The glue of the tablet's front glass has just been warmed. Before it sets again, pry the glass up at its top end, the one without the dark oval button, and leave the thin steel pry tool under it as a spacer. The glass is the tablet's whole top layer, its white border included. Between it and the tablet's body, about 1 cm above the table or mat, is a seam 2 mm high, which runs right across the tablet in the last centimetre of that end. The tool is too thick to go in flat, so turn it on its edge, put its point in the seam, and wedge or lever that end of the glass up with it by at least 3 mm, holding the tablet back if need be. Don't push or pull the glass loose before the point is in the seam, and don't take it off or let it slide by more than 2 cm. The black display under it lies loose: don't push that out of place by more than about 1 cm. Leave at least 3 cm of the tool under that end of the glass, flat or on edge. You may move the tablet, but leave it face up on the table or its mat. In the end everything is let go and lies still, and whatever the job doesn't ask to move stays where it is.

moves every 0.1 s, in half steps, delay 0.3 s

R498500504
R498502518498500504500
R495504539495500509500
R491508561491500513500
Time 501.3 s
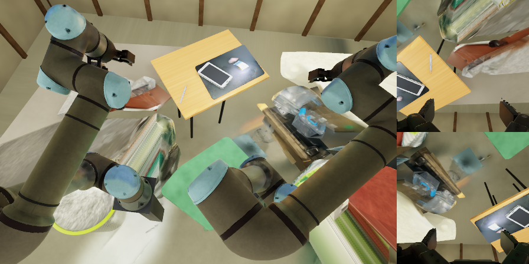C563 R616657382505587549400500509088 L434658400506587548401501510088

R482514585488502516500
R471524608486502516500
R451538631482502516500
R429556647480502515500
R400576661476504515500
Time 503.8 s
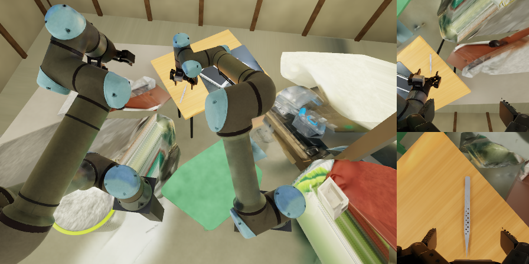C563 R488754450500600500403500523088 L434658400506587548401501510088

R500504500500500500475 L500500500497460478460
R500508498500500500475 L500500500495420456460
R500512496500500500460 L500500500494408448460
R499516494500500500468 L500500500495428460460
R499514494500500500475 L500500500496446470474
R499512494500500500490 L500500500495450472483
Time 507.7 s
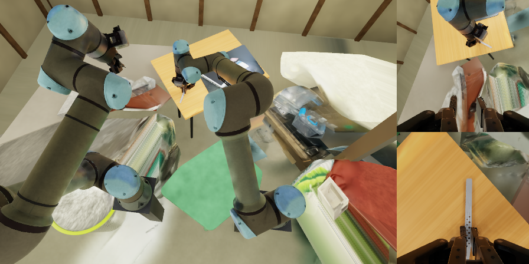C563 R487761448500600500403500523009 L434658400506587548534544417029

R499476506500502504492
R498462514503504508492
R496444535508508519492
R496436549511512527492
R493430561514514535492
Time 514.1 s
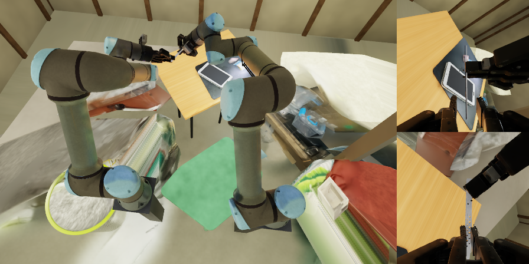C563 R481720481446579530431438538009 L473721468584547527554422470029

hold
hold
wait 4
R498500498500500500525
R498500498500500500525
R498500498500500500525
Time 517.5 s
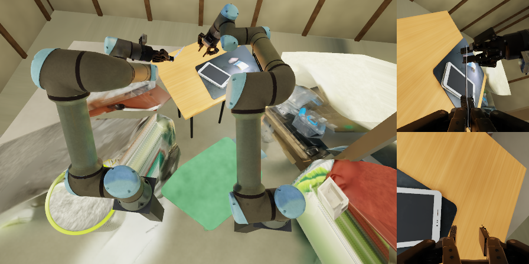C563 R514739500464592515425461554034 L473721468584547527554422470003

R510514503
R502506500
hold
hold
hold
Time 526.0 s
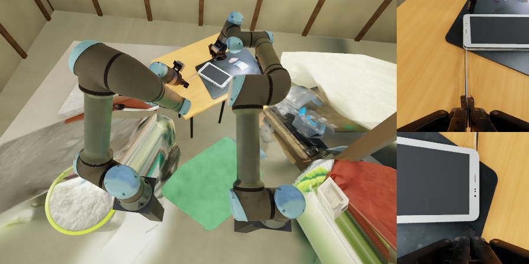C563 R528759504470595505424473559000 L489758459535582546579500439003

R496494497 L509500509
R496492500 L509500511
R496494500 L511500511502500498497
R498494500 L512500513
L514500512504500498497
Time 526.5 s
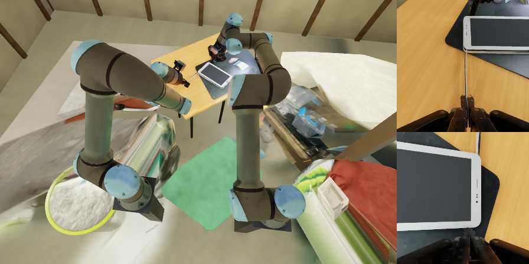C563 R527759503470595505424473559000 L490758461536581546579500439003

L516498516
R500498500 L516500516
L517500520502500500497
R500496500 L516502518
R500496500 L517500520
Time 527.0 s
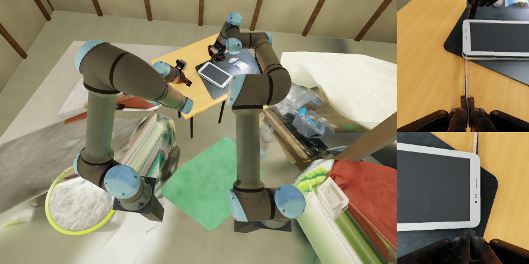C563 R527759503470595505424473559000 L493758464537580548579500439003

R500496500 L514500518502500498497
L512500517
R500498500 L512500515
L512498515
L512500513
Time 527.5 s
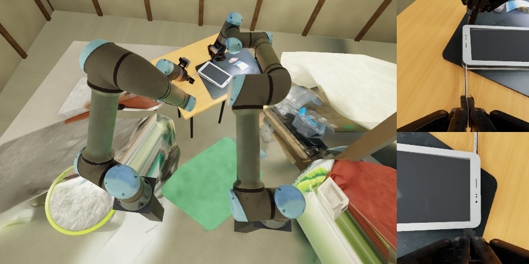C563 R527758503470595505424473559000 L496758468537579549579500439003

L509500511
L507500509
L507500509
R500498502 L507500509
L507500507
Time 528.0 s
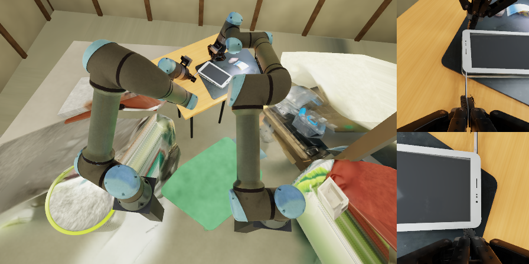C563 R527758503470595505424473559000 L499758471538579549579500439003

L505500507
R500502498 L505500505
L503500506
L502500504
L502500504
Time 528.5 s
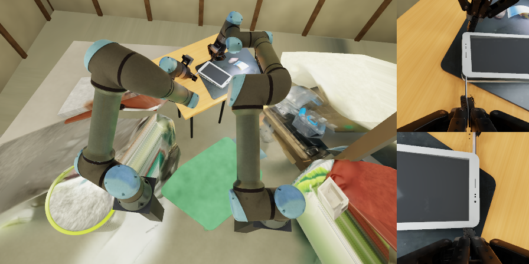C563 R527757503470595506424472559000 L500758473538579549579500439003

L502500504
L504500503
L505500505
L505500505
L503500506
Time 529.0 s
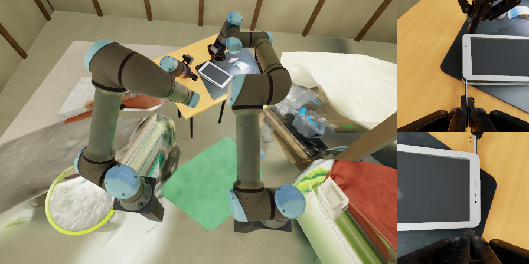C563 R527758503470595505424473559000 L501758474538579549579500439003

L502500504
L502498504
L502498504
L504500503
L504500503
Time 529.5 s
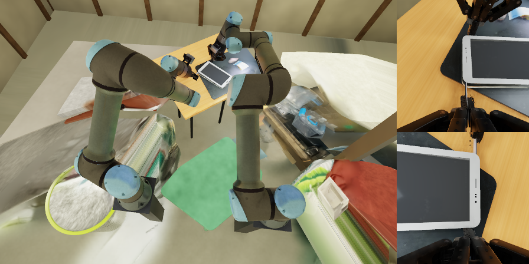C563 R527758503470595505424473559000 L501758475538579549579500439003

hold
hold
hold
hold
L500500500500500500527
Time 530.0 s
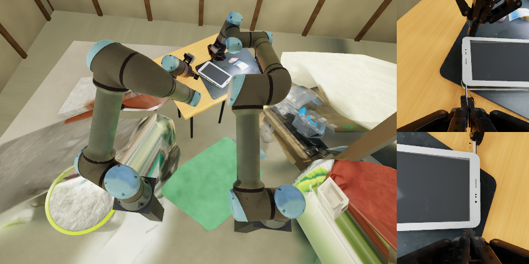C563 R527757503470595505424473559000 L502758475538579549579500439003

L500500500500500500527
L500500500500500500527
L500500502500500500515
hold
L500500500
R502496502 L496496497
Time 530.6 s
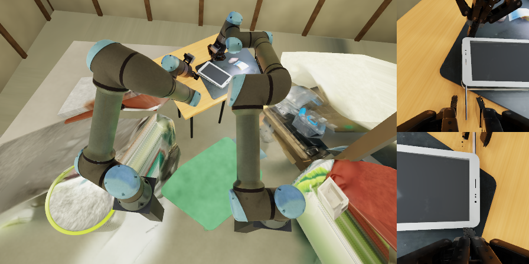C563 R527757503470595505424473559000 L502758475538579549579500439029

R502492502 L493490493
R505482505 L490478487
R507476507 L486468484
R511456509502500500530 L483454478502500500535
R513446505500500500530 L479442476502500500535
R516422502500500500540 L479426474500500500540
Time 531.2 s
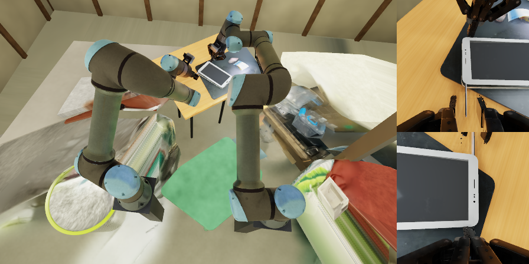C563 R527756503470595505424473559000 L501756474538579549579500439030

R518410500500500500535 L477414473500500500540
R516422498502500500522 L483426478500500500532
R512442499502500500509 L486444484502500500519
R508474501 L493474493500500500507
R506488501 L496488497
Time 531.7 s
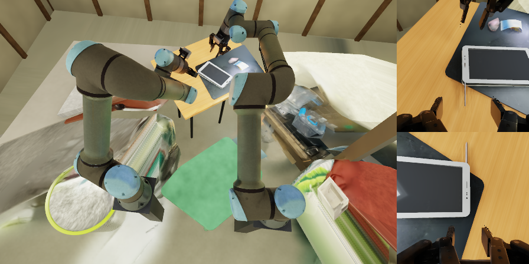C563 R529741504470595506424473559045 L497742468537579549579500439074

hold
hold
hold
hold
hold
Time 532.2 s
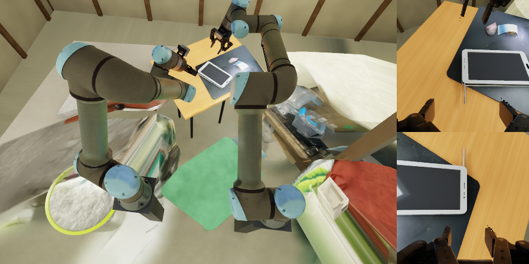C563 R530735504470595506424472558050 L495737467537579549579500439087

hold
hold
hold
hold
hold
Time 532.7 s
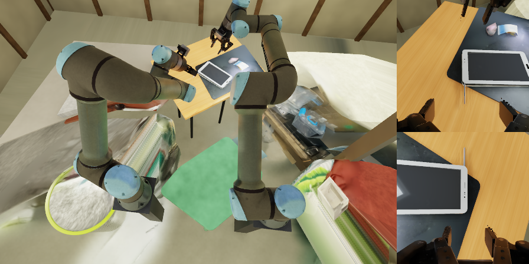C563 R531735504470595506424472558050 L495737467537579549579500439087

hold
hold
hold
hold
hold
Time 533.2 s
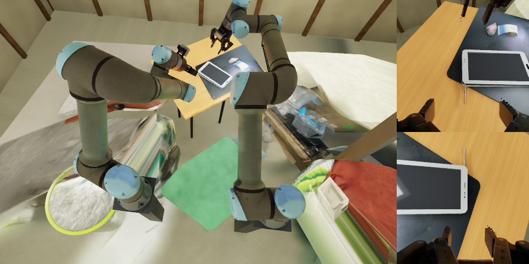C563 R531735504470595506424472558050 L495737467537579549579500439087

done
